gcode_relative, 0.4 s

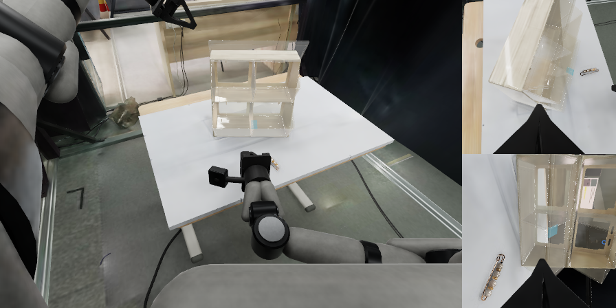R 484 7 97, 97 6 -25, 25 1 97, 0. L 679 155 355, 20 -68 -70, -96 -28 0, 0. Base. Camera 63 60 536, 69 0 -72, 0 -100 0

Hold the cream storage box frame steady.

M100 (base) 12.7 14.8 -1.1
